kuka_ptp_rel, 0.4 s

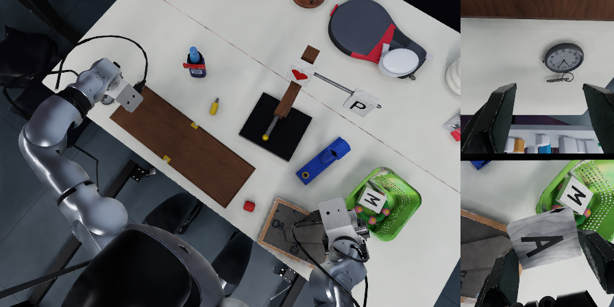R joints -34 -87 21 -33 30 66 32, 286 -242 120, 52 -2 -86, 70 -56 44, 56. L joints -64 90 -81 22 10 -2 -63, 231 420 52, -2 39 -92, -100 -1 1, 54. Camera 137 -44 833, 18 13 -98, 59 -81 0

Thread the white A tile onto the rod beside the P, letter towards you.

R: PTP_REL {A1 -7.16, A2 3.76, A3 6.22, A4 8.34, A5 -20.36, A6 -22.82, A7 -6.47}
R: GRIP(15.4)
L: GRIP(55.4)
